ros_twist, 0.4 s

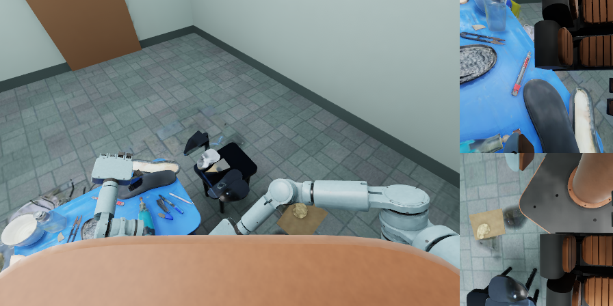R 183 -33 127, 25 -52 -82, 7 -83 55, 108, tips -76 -54 120, -108 -177 112, -83 -189 108, -14 -82 61, 6 -92 53. L 449 396 160, -14 32 -94, 84 54 6, 104, tips -77 61 116, -100 177 110, -76 191 106, -12 82 61, 8 92 53. Base. Camera 60 1 814, 62 0 -79, 0 -100 0

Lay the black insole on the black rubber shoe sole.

right_twist: {linear: {x: 0.000, y: 0.000, z: 0.000}, angular: {x: 0.00, y: 0.00, z: 0.00}}
right_gripper: {position: 0.110}
right_thumb: {thumb_x: 0.000, thumb_y: 0.000, thumb_z: 0.000}
right_index: {index_x: 0.000, index_y: 0.000, index_z: 0.000}
right_middle: {middle_x: 0.000, middle_y: 0.000, middle_z: 0.000}
right_ring: {ring_x: 0.000, ring_y: 0.000, ring_z: 0.000}
right_little: {little_x: 0.000, little_y: 0.000, little_z: 0.000}
left_twist: {linear: {x: 0.000, y: 0.000, z: 0.000}, angular: {x: 0.00, y: 0.00, z: 0.00}}
left_gripper: {position: 0.106}
left_thumb: {thumb_x: 0.000, thumb_y: 0.000, thumb_z: 0.000}
left_index: {index_x: 0.000, index_y: 0.000, index_z: 0.000}
left_middle: {middle_x: 0.000, middle_y: 0.000, middle_z: 0.000}
left_ring: {ring_x: 0.000, ring_y: 0.000, ring_z: 0.000}
left_little: {little_x: 0.000, little_y: 0.000, little_z: 0.000}
cmd_vel: {linear: {x: 0.008, y: 0.000}, angular: {z: -0.018}}
